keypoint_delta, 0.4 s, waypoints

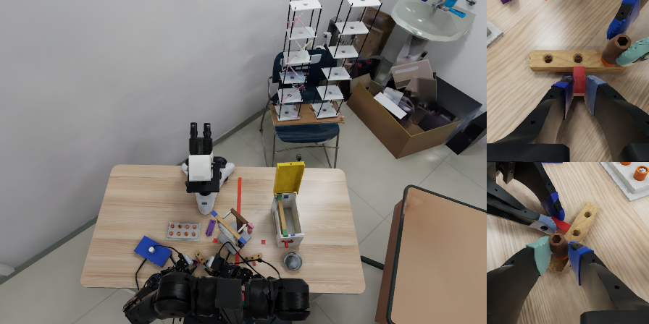R -152 1292 283, -81 47 34, 38 0 92, 16. L -194 1312 293, 65 57 50, 61 1 -79, 10. Camera 1325, 1 85 52, 100 -1 0

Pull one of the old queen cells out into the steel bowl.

R501492500508503517496503487 L500500500494499508506500493
